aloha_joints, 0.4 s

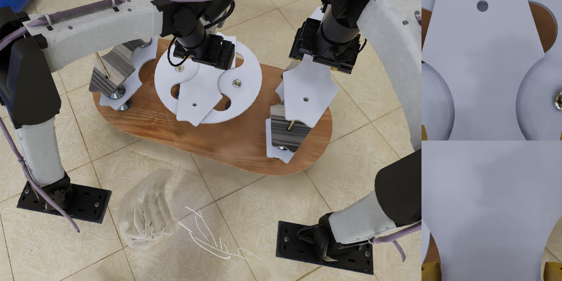R joints 20 92 95 -76 8 28, 331 -214 388, 32 -3 -95, -16 -99 -2, 61. L joints -41 112 99 -53 -7 -29, 367 21 307, 39 -16 -91, -20 -98 8, 76. Camera -101 -75 875, 41 8 -91, 18 -98 -1
[-0.712, 1.955, 1.721, -0.929, -0.126, -0.505, 0.81, 0.349, 1.613, 1.661, -1.324, 0.147, 0.494, 0.65]

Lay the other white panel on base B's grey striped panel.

[-0.711, 1.975, 1.712, -0.929, -0.141, -0.507, 0.81, 0.348, 1.620, 1.664, -1.325, 0.148, 0.495, 0.53]
